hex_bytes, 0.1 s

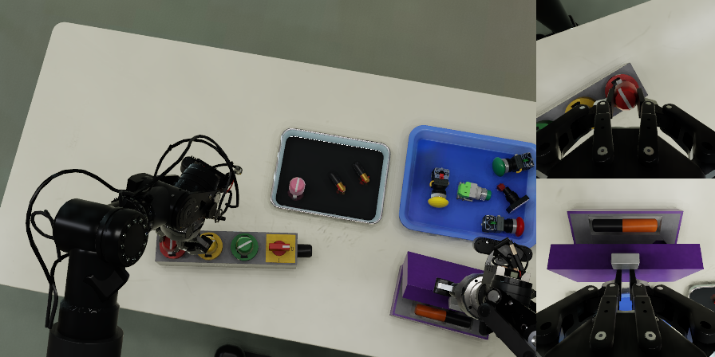R 354 1237 105, 3 99 14, -97 0 25, 12. L -184 1258 202, -27 95 -14, -84 -16 52, 32. Camera 1374, 0 97 25, 100 0 0

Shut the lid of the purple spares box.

8A17F68A58087F57FADDA800800800800800800C83
